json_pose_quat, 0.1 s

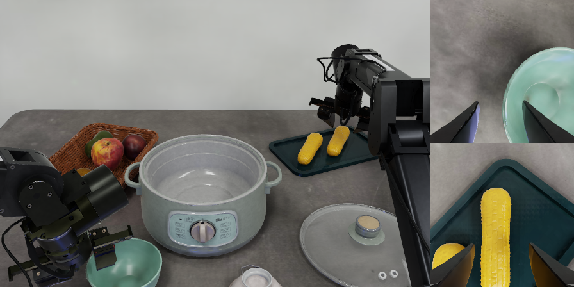R 622 -346 68, 49 -17 -86, -45 -89 -8, 49. L 161 188 68, 43 4 -90, 31 -94 11, 37. Camera -331 -7 581, 86 -2 -50, -2 -100 0
{"right": {"position": [0.622, -0.346, 0.068], "rotation": [0.023, 0.934, -0.237, 0.266], "gripper": 0.049}, "left": {"position": [0.161, 0.188, 0.068], "rotation": [0.018, 0.960, 0.166, 0.223], "gripper": 0.037}}

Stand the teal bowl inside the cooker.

{"right": {"position": [0.622, -0.345, 0.068], "rotation": [0.023, 0.934, -0.236, 0.266], "gripper": 0.050}, "left": {"position": [0.164, 0.184, 0.053], "rotation": [0.027, 0.962, 0.161, 0.220], "gripper": 0.032}}
